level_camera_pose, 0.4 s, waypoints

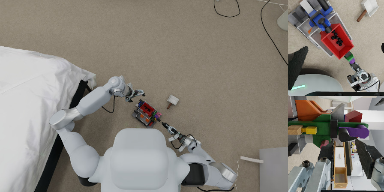R 148 1337 258, -78 0 63, 0 -100 1, 33. L -35 1183 406, 43 90 2, 87 -42 27, 101. Camera 1495, 0 94 34, 100 0 0
R537834314422500563500400501033 L491796352543590502587458527101

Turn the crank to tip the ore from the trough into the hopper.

R531834320423500563500400501032
